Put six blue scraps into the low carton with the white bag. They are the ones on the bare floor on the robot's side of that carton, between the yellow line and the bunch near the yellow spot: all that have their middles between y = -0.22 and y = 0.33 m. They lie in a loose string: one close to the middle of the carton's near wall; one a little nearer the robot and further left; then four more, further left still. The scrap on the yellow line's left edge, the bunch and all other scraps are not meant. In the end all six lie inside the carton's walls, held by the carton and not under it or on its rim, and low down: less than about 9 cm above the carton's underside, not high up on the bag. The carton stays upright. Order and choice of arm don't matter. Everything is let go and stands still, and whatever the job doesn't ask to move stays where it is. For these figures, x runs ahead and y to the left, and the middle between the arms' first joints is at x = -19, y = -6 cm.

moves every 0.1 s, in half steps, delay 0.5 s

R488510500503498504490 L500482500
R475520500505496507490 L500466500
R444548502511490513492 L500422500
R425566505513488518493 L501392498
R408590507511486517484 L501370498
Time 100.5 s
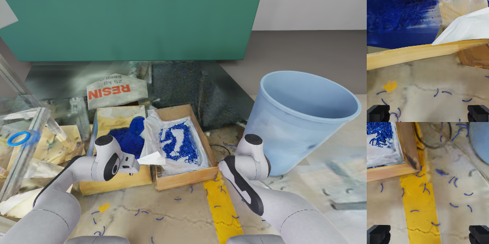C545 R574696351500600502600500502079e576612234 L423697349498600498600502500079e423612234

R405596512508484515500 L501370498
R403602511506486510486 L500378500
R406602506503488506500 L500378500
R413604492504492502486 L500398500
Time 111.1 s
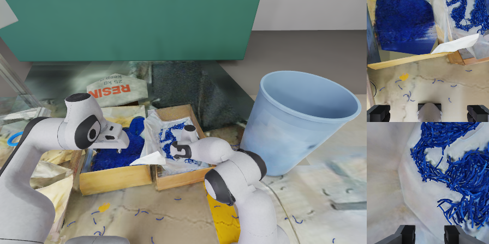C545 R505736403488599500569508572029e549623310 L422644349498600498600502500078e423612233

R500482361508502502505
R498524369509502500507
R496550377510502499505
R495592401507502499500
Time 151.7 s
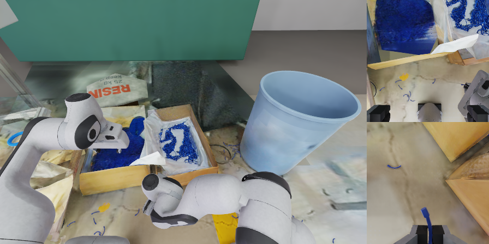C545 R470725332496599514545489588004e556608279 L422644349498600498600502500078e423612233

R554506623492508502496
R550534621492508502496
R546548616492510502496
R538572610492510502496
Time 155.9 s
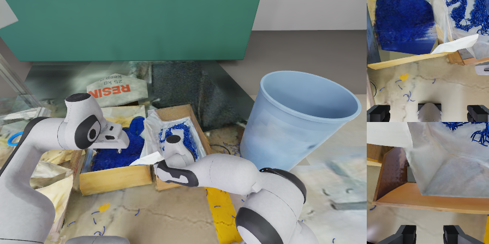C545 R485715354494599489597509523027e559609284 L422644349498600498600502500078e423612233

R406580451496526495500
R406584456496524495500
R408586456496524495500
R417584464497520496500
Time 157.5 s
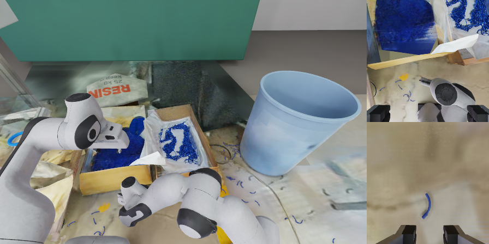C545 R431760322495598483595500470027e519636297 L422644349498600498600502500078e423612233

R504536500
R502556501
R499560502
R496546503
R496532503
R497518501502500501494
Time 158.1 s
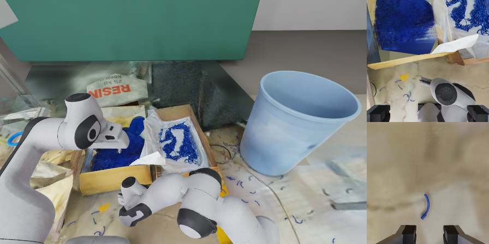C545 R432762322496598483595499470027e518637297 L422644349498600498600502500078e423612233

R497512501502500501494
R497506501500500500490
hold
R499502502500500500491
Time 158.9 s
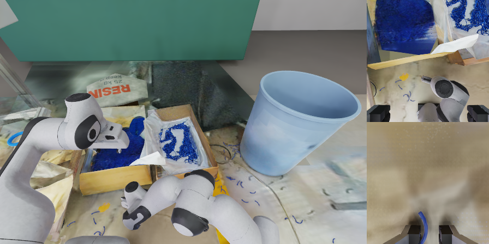C545 R432774322496599484595499470013e514644299 L422644349498600498600502500078e423612233

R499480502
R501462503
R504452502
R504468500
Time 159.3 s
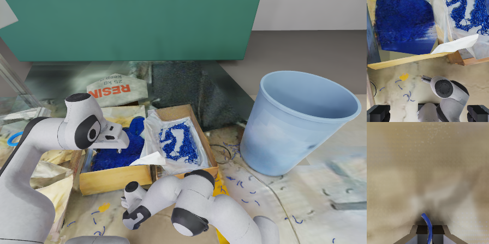C545 R432774322495599484595499470005e514644299 L422644349498600498600502500078e423612233

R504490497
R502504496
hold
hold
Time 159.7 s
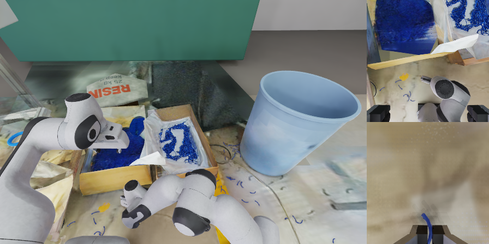C545 R432770323495599484595500470004e515642299 L422644349498600498600502500078e423612233

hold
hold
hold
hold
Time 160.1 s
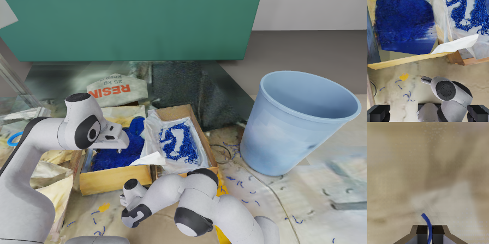C545 R432767322495598483595500470004e516640298 L422644349498600498600502500078e423612233

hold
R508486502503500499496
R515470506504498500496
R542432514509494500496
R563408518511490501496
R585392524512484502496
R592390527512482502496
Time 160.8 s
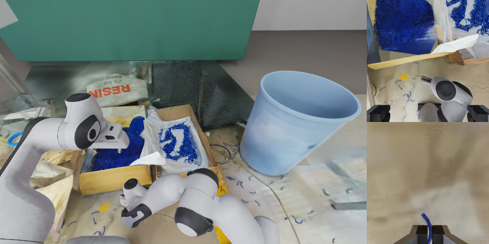C545 R432767322495598483595500470004e518638298 L422644349498600498600502500078e423612233

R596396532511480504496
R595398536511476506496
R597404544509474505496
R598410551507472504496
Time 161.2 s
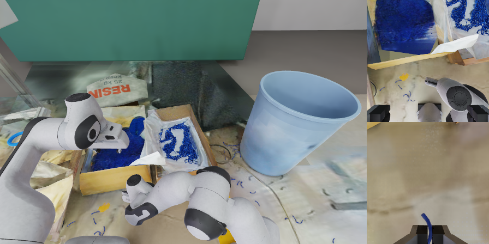C545 R441752326494599489597503476004e527627294 L422644349498600498600502500078e423612233

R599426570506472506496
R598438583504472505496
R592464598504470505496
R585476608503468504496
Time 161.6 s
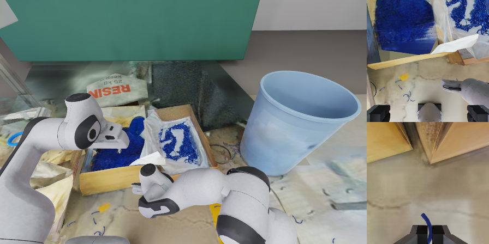C545 R461729333492600496599507492004e547612285 L422644349498600498600502500078e423612233

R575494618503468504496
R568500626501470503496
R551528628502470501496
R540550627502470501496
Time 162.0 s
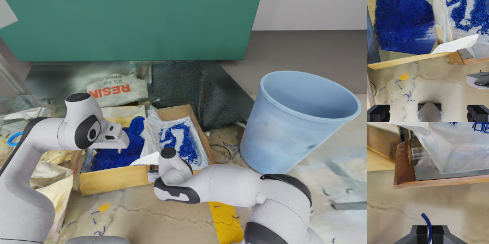C545 R482714348490599499598511514004e562607278 L422644349498600498600502500078e423612233

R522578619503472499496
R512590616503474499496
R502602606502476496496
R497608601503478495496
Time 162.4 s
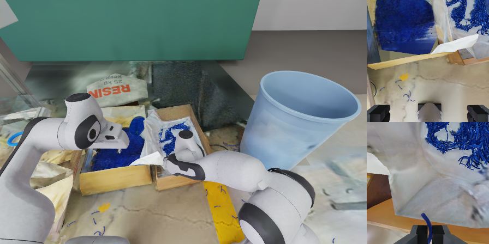C545 R499713373488599498592512537004e562609286 L422644349498600498600502500078e423612233

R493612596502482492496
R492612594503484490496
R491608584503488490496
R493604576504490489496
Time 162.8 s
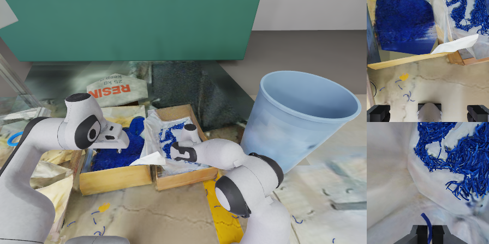C545 R505729397489599497582510556004e553619305 L422644349498600498600502500078e423612233

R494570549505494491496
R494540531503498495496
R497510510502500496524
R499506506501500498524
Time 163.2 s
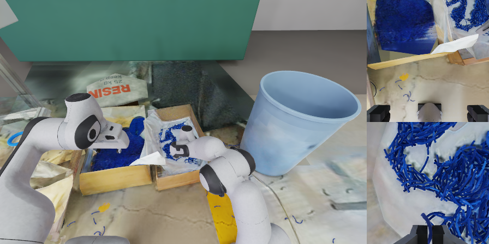C545 R504753415495600498575505566004e544637324 L422644349498600498600502500078e423612233

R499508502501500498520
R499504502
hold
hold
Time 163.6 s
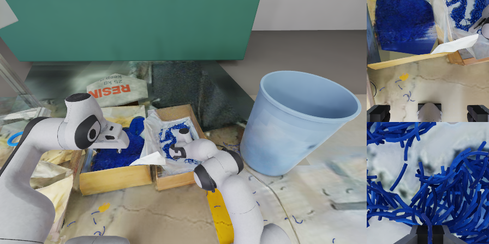C545 R503767424499600499573501569006e541651332 L422644349498600498600502500078e423612233

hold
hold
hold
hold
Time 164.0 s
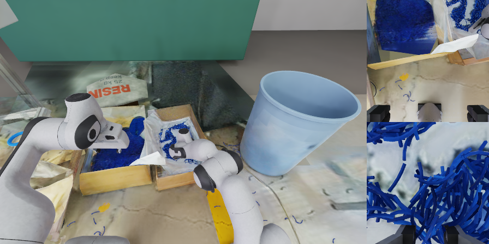C545 R503767424500600499573501569027e541652332 L422644349498600498600502500078e423612233

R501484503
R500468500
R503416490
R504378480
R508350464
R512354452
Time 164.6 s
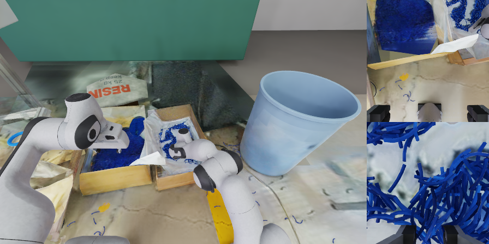C545 R503767424500600500573500569027e541651331 L422644349498600498600502500078e423612233

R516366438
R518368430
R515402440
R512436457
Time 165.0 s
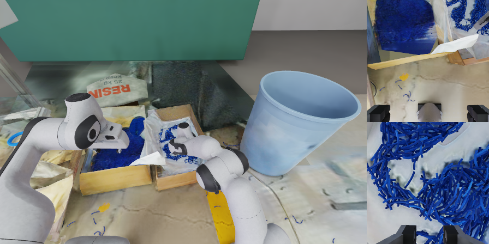C545 R503748423500600500573500569027e543640326 L422644349498600498600502500078e423612233

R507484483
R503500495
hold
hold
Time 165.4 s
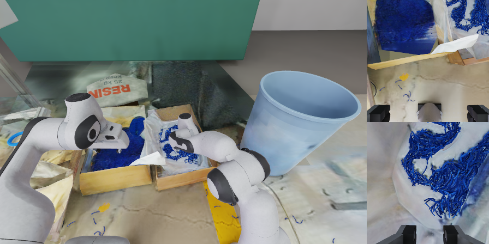C545 R506719411500600500573500569027e550623311 L422644349498600498600502500078e423612233

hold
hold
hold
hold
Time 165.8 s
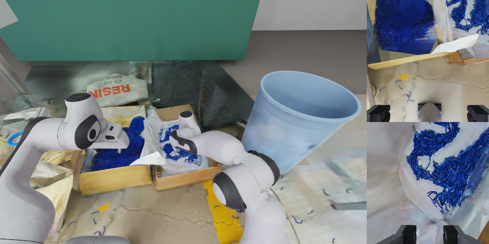C545 R507714408500600500573500569027e553619306 L422644349498600498600502500078e423612233

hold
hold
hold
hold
